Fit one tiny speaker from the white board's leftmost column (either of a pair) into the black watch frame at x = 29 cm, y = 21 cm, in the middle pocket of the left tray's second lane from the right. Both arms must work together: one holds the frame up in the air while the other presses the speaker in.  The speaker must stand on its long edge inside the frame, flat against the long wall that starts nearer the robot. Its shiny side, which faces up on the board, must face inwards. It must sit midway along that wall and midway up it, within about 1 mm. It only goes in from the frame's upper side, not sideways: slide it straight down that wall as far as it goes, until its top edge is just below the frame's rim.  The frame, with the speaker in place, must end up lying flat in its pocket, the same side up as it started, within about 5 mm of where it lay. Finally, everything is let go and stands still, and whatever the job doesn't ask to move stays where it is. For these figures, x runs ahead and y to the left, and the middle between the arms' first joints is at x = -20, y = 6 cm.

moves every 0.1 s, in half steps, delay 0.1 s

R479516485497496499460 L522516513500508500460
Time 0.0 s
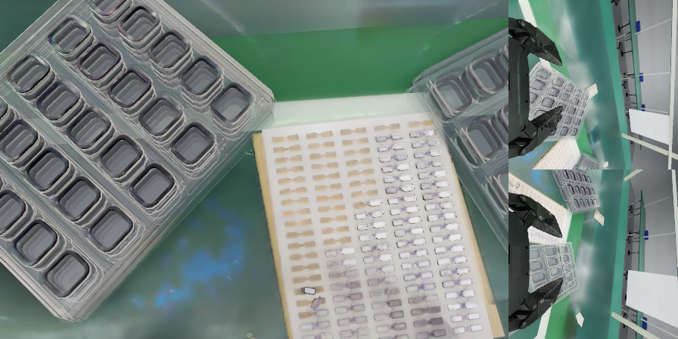C575 R581651308478559578596498529095e574641189 L414650303517556581597502478095e425641182

R457534472495494499460 L542532523500516500460
R445544463490492499460 L554544528497520499460
R463530473493494500472e504486465 L535530519497512499470
R465528472495494499488e508482463 L536526520499512498486
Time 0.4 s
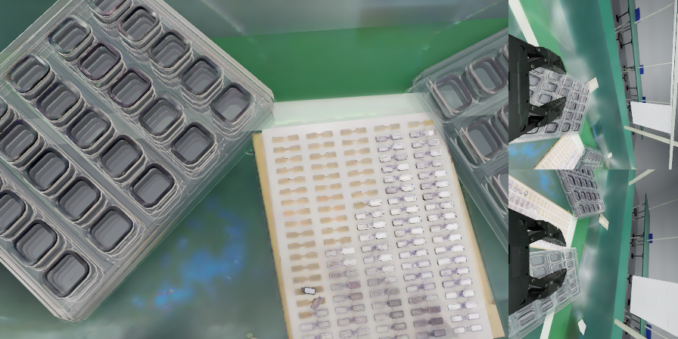C575 R574656304476562575595498532055e572639183 L421655307525557579595502468056e423641182

R459536467493492497495 L544532527499516498494e470494512
R446544461490490499500 L554540531499520498500e463492516
R465530472494494501500 L530526519498514501500
R463528473496494500500 L535528519497512499500
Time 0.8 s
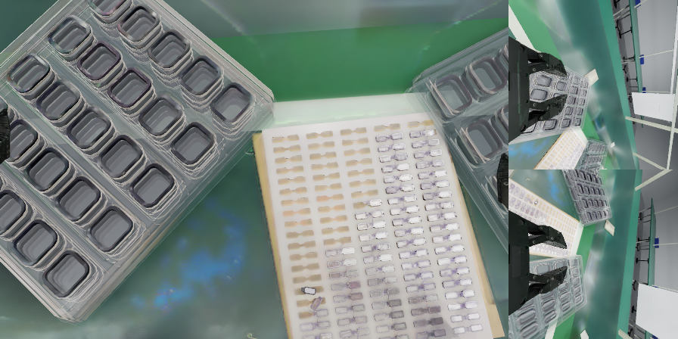C575 R566662298473565571593498537047e572636176 L429661312533557575591502459046e419640185

R457536468493494500500e519476465 L546532526500516500500
R445544459490490499500e526472466 L554540531499520498500
R468530470493492497500 L533528520499512498500
R463528473 L535526519500514500500
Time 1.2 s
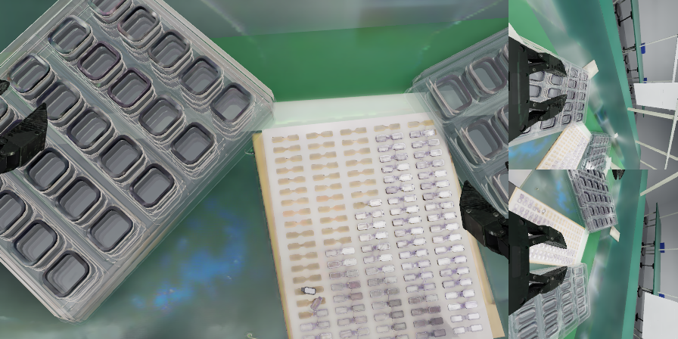C575 R558669293470568567591499541047e574632170 L437668316541557571586501449046e416640190

R455536469500498500500 L546532526500518500500e482498532
R443548457e506462452 L553540529497520499500
R463536466e525470471 L534524521499512498500
R468534466501498502500 L533524520500512500500
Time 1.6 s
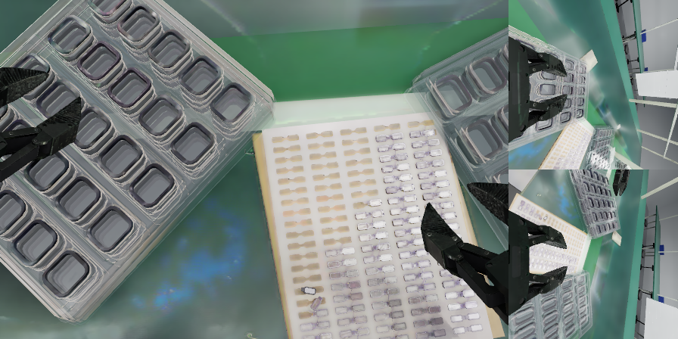C575 R549675288469568567591499542047e572626163 L445674321549557566580500440046e413640196

R457536468509502504500 L542534523500516500500
R448552452504504507500 L549540526499518498500
R465538462e519464474 L530526519499510498500
R465536465503504505500e535468484 L521524515
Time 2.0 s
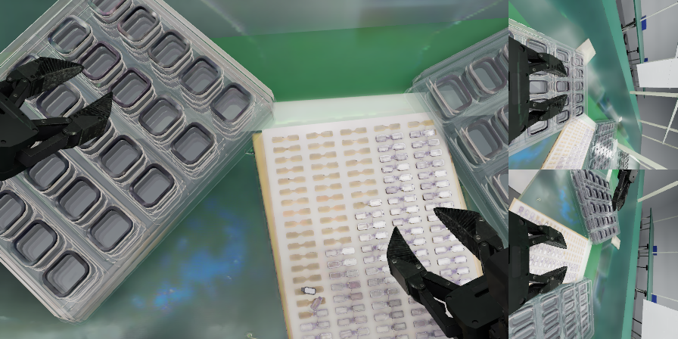C575 R541681283469563571591499541047e571619155 L453680325556557561574499433046e413641202

R456538466511502503500 L521528515
R443556448506502506500 L525534515
R465536465e522486498 L516522511
R464534468502502503500e532494506 L509508504
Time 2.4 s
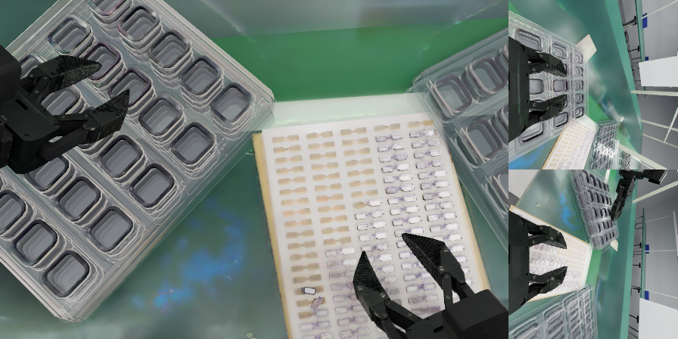C575 R533687277469557576592499538047e574614152 L456686328556557560574499432046e415642205

R455534469509502504500
R446546461508502505500
R463534471505502504500e517508513
R470526478505502504500e528512518
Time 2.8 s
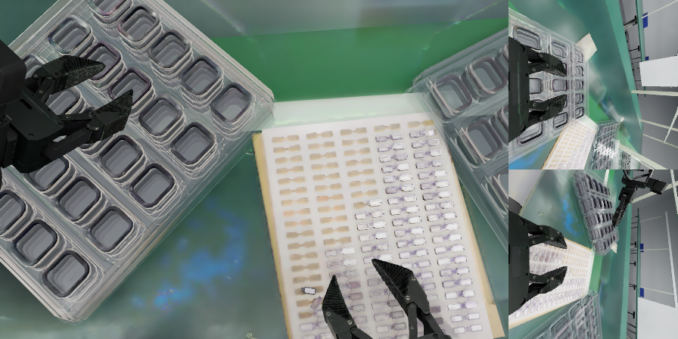C575 R526694271470552580593499535047e576614152 L457687328556557560574499432046e416642205

R471522483505500501500
R470522481504500502500
R477516488e509514515
R482514490503502501500e519514519
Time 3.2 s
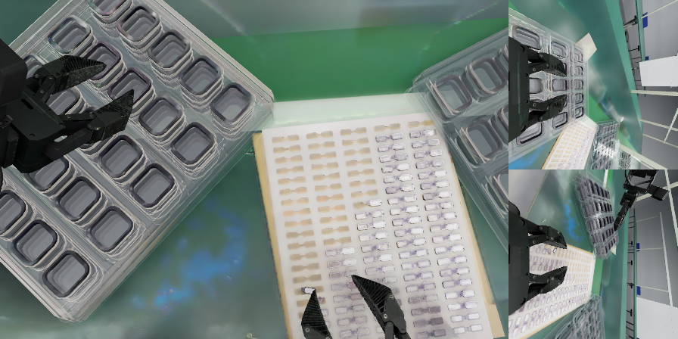C575 R521698267470549582594500534047e578616154 L457687328556557560573499432046e416642205

R484508493
R486510492504500502500
R491506496
R491510494e513508513
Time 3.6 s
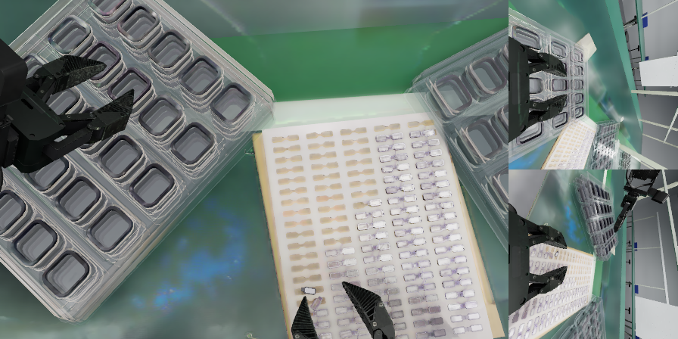C575 R518700266470547583594500534047e580618157 L457686328556557560573499432046e416642205

R491504496e517510516
R488506496503498501500
R492504498
R496504498
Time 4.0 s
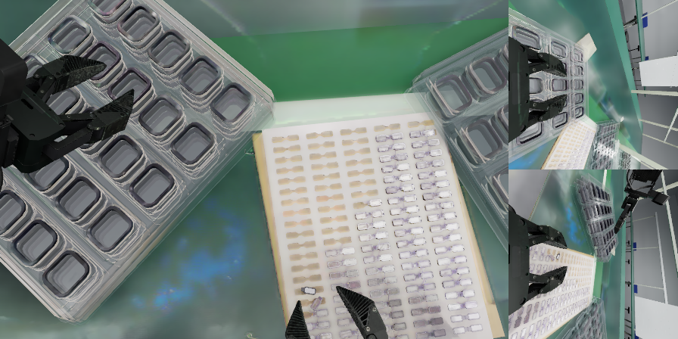C575 R517701265470546584594500533047e581619158 L457686328556557560573499432046e416642205

hold
hold
hold
R501502497500502500475 L499502503500500500464
R502506496500504500475 L496504505501500502464
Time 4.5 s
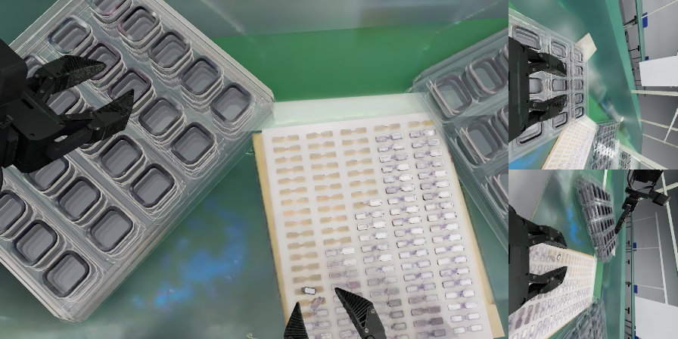C575 R516701265470545584594500533044e581619158 L457686329556557560573499432043e416642205

R502508492500506500481 L496508505501500502472
R500508493501504497492 L498508504498500501489
R499508491499504498500e511506510 L496508505
R502508492e513506511 L494508506
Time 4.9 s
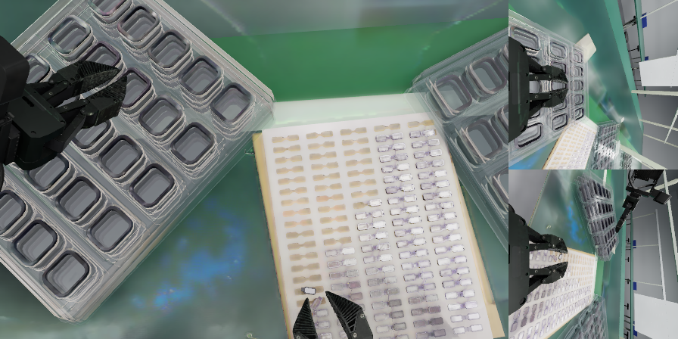C575 R517702264474545585596499530023e579619158 L457687330556557560573500432011e416642206

R500508493502502499500 L495510503
R503508493 L497506502
R499508491499504498500 L498506504
R503506493499506498500 L496508505
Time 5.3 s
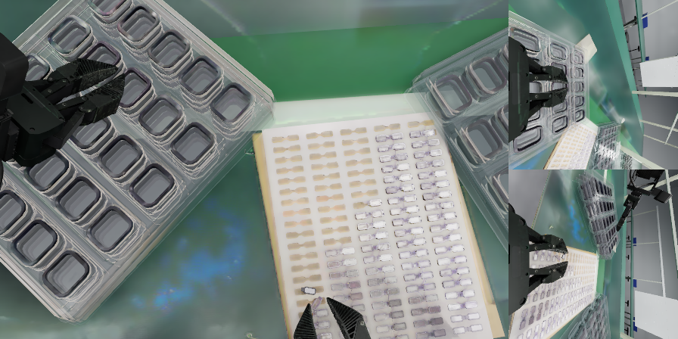C575 R517704262476545586596498527022e580620159 L456688331555557560574500432011e416642207

R501508490e508506509 L496508505
R501508490500504500500e513506513 L497508502501500502500
R500508493502502499500 L498506504
R500508493500504500500 L497510502
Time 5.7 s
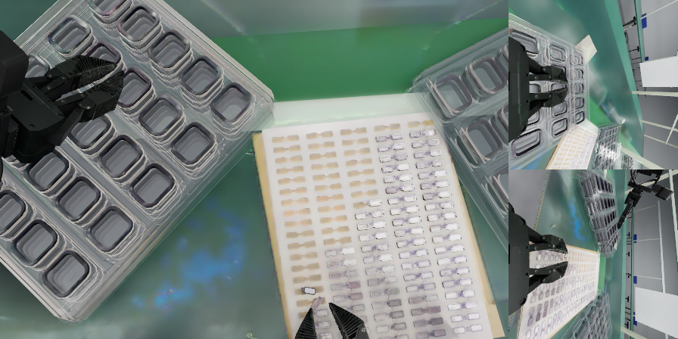C575 R518705261480545587597498524022e580621160 L456689332555557561573501432011e416642208

R503510493499504498500 L496510505
R501506495499504498500 L498508504
R501506495500504500500 L498506504
R500508493500506500500e505508511 L497508502
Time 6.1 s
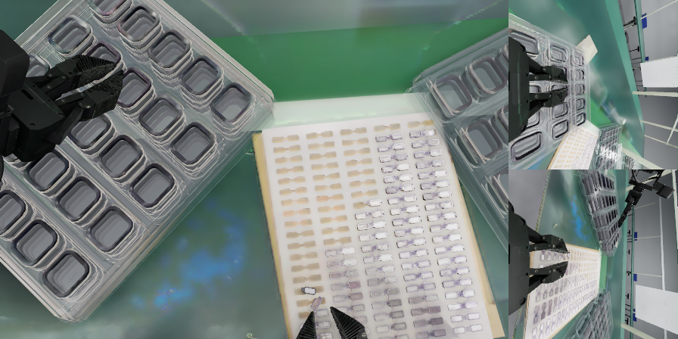C575 R519706260483546587598497521022e579621160 L455690333555557561573501432011e416642209

R501510490e507510512 L497510502
R499506494502502499500 L498508501
R502508496 L498508501
R499510498 L500510500
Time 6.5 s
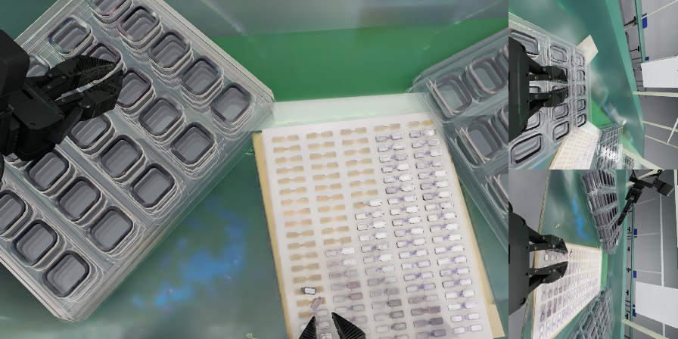C575 R519708258486545588598496518022e579623161 L455692333555557561573501432011e416642210

R500510500 L499512498
R500508500e511508514 L499508498
R499504498e514508515 L499508498
L500508500
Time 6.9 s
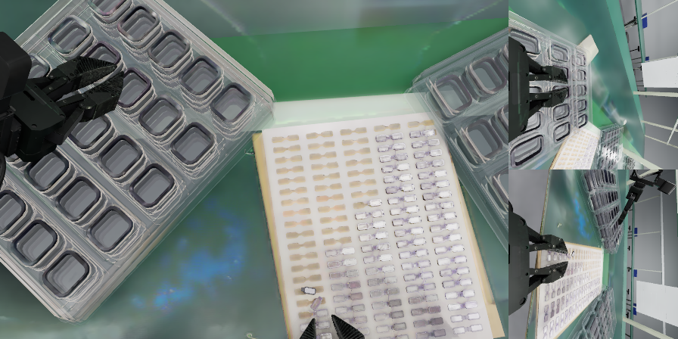C575 R519710258487545588599496517022e579624162 L455693333555557561573501432011e416642210

L500508500
L497506499
L499506498
L499508498
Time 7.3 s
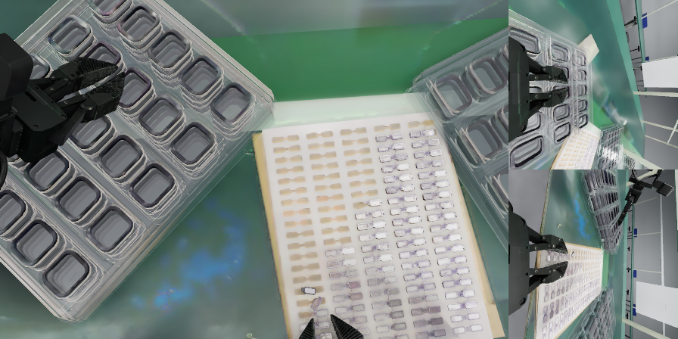C575 R519710258486545588598496517022e580624163 L455694334555557561573501432011e416642210

L499510498
Re511504510 L499510498
Re512504512 L499510498
L496510498
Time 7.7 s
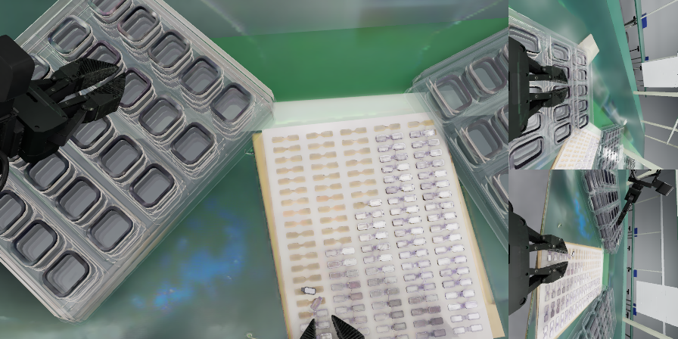C575 R519710258486545588598496517022e581624164 L455694334555557561573502432011e417642210

L500500500500500500500
hold
hold
hold
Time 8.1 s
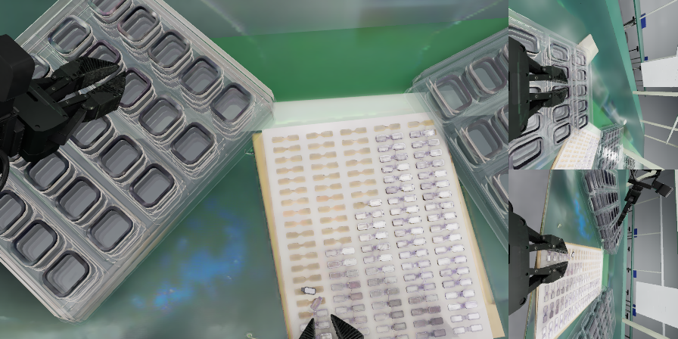C575 R519710258486545588598496518022e582625165 L455694334555557561573502432011e417642210

hold
hold
hold
R500504500
R501508502
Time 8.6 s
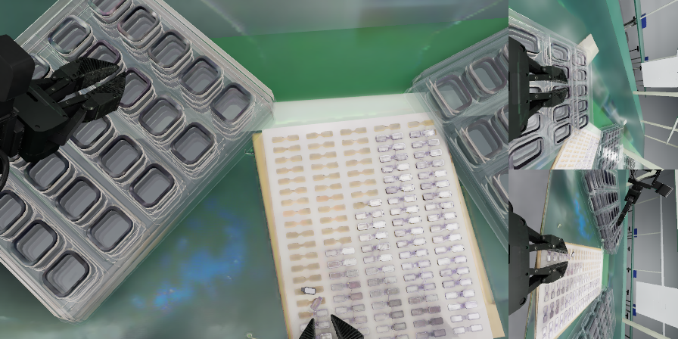C575 R519710258486545588598496517022e582625165 L455694334555557561573502432011e417642210

R501506502
R498504501
R498504501
R498506501
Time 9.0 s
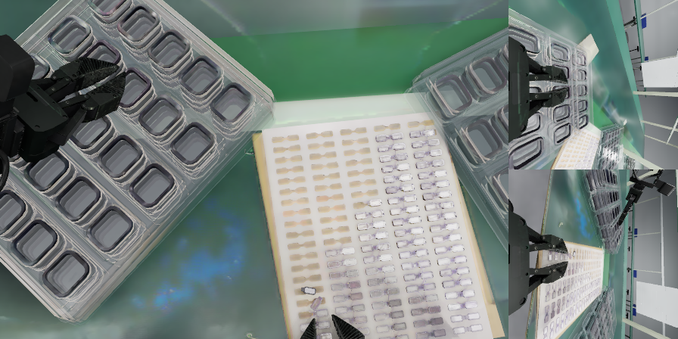C575 R519711258486545588598496517022e581625165 L455694334555557561573502432011e417642210

R498504501
R497504499
R497506499
R500500500
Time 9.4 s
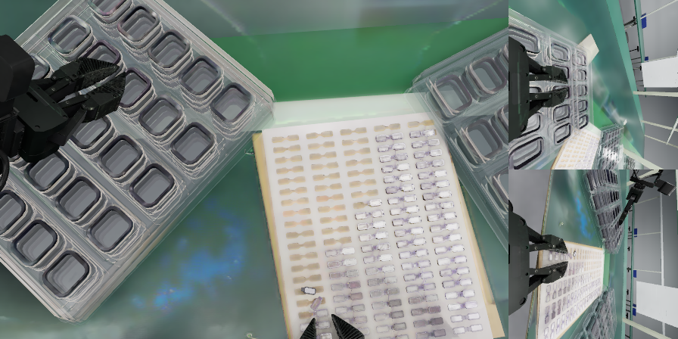C575 R519712258486545588598496517022e581626166 L455694334555557561573502432011e417642210

hold
hold
hold
hold
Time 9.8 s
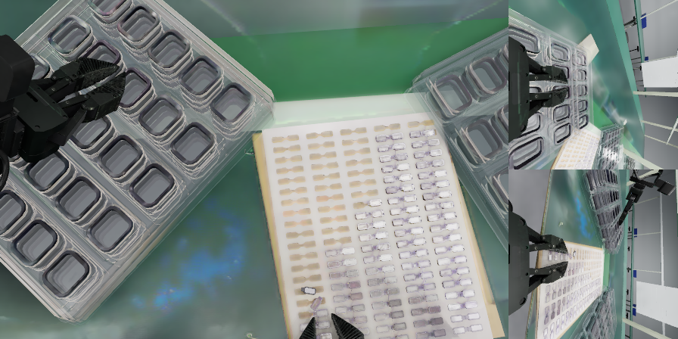C575 R519712258486545588598496517022e581626166 L455694334555557561573502432011e417642210

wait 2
R499500503
R496500505
R498504504 L500502500
R498506504
R498506501500500500492 L500502500500500500495
R498506501500500500492 L500502500500500500495
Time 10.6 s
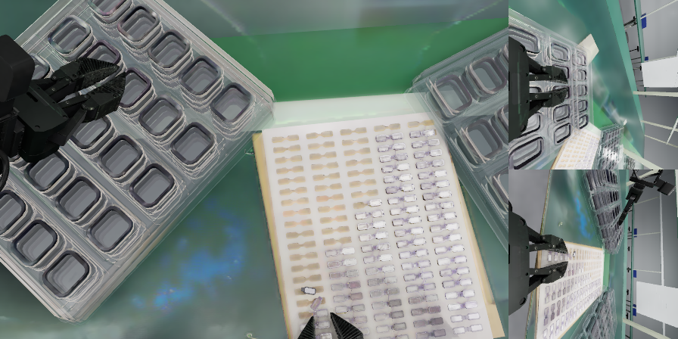C575 R519712259486545588598496517021e581626166 L455694334555557561573502432010e417642210

R500504500500500500490 L500502500500500500492
R500504500500500500493 L500502500500500500494
R501504497
R501504497
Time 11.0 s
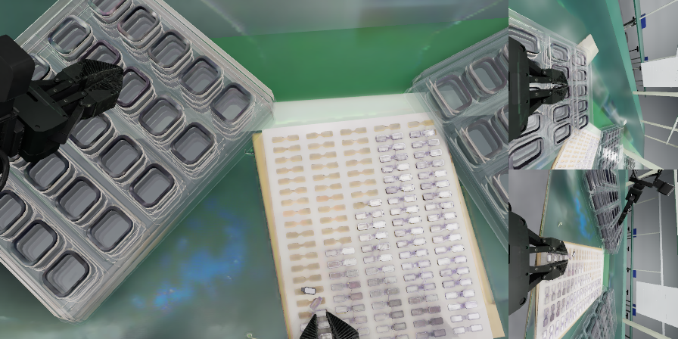C575 R519712259486544588598497517013e580626166 L455694334555557561573502432002e417642210

R501504497
R499504498
R500500500499500498507 L500498500
R501496497 L500492500
R501492497 L500488500
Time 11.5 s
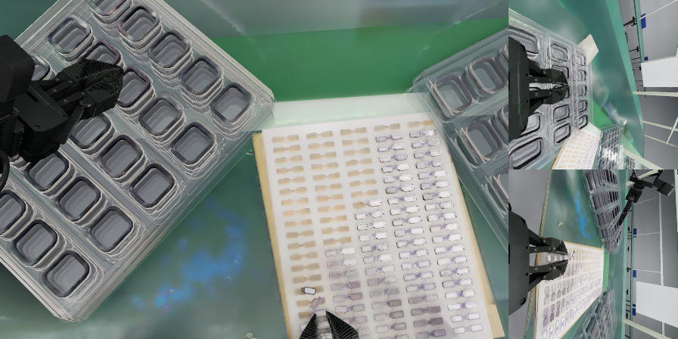C575 R519712259486545588598496517013e581626166 L455694334555557561573502432002e417642210

R502490499 L501484502
R501488502e512498504 L499482503
R499488503e512498504 L499482503
R495486508 L498482504
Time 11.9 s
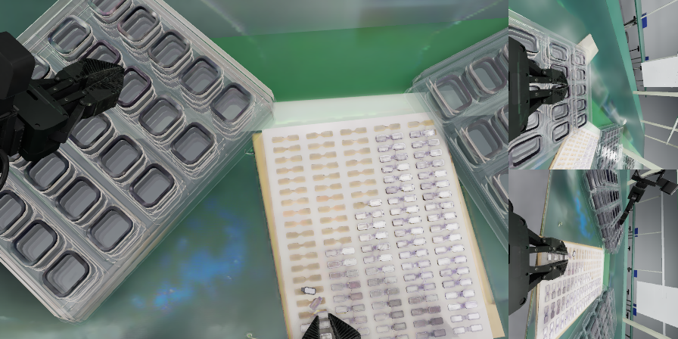C575 R519711258487546588598496517013e582625166 L456693334555557561573501432002e416642210

R496486512 L498482504
R497486514 L509484495
R498488513 L518488484
R498488513 L528494476
